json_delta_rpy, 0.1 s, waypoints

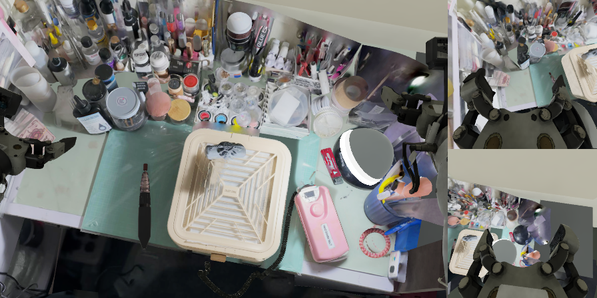R 556 -257 319, 78 10 -62, 12 -99 -1, 121. L 450 356 217, 77 -20 -60, -25 -97 1, 121. Camera 197 3 1027, 30 4 -95, 14 -99 0

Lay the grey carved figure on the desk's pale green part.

{"left": {"position": {"x": 2.8, "y": -19.8, "z": 0.0}}}
